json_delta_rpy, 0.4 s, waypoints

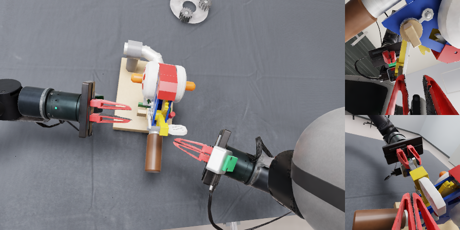R 258 51 210, 47 87 -18, 85 -39 35, 0. L 326 159 198, -18 -97 13, 86 -9 51, 17. Camera 153 198 700, 31 -25 -92, -10 -97 24

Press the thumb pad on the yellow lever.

{"right": {"position": {"x": 13.1, "y": -2.7, "z": 14.2}, "rotation": {"roll": -0.1, "pitch": -0.2, "yaw": 0.1}}, "left": {"position": {"x": -0.1, "y": 0.0, "z": -0.3}}}
